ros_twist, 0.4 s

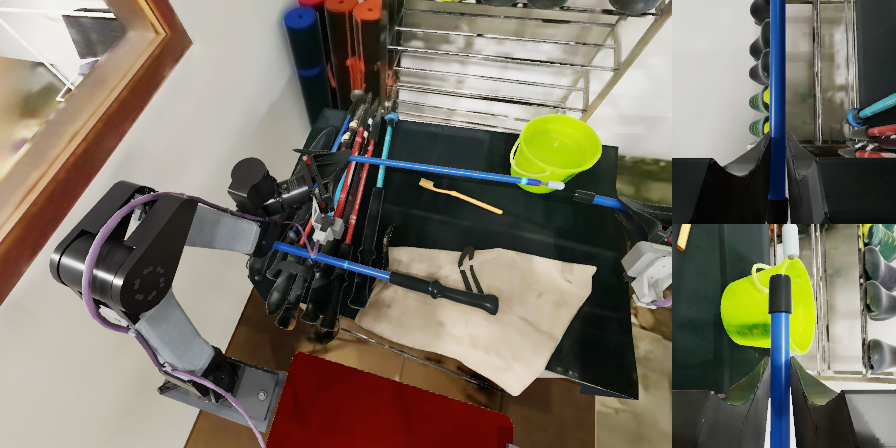R 420 -296 148, 59 77 -25, 44 -5 90, 14. L 441 161 151, 55 -84 0, 0 0 -100, 10. Camera 84 22 644, 39 22 -89, 26 -96 -13

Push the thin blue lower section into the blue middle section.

right_twist: {linear: {x: 0.000, y: 0.000, z: 0.000}, angular: {x: -0.01, y: 0.01, z: 0.01}}
right_gripper: {position: 0.000}
left_twist: {linear: {x: 0.000, y: 0.000, z: 0.000}, angular: {x: 0.00, y: 0.00, z: 0.00}}
left_gripper: {position: 0.000}
